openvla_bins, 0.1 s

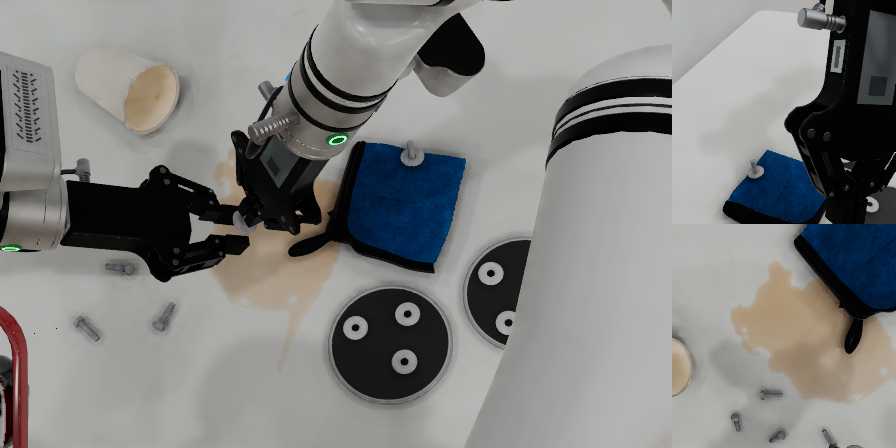R -63 -11 838, -34 41 85, 53 83 -18, 3. L -85 4 856, 84 9 53, 19 87 -45, 20. Camera 871, -15 -43 -89

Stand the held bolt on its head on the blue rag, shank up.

137 125 128 131 132 120 0 121 126 130 133 124 134 103
